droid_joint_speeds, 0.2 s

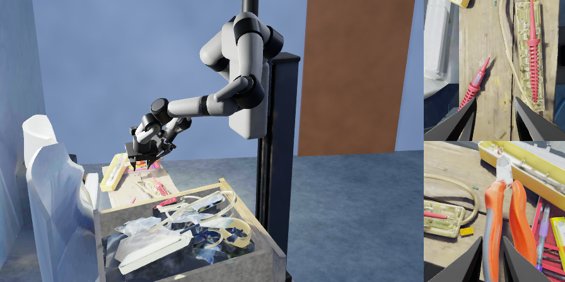R joints 46 37 1 -143 17 45 4, 358 -180 87, 65 13 -75, 21 -98 0, 22. L joints -33 45 -53 -106 -6 33 -57, 469 80 167, -1 -38 -92, -100 4 0, 42. Torso joints 720. Base. Camera 822 1617 831, -35 -87 -34, -93 37 0

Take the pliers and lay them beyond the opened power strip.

[-0.08, 0.18, 0.00, 0.00, 0.00, 0.01, -0.15, 1.00, 0.00, 0.00, 0.00, 0.00, 0.00, 0.00, 0.00, 0.52, 0.000, 0.000, 0.000, 0.00]
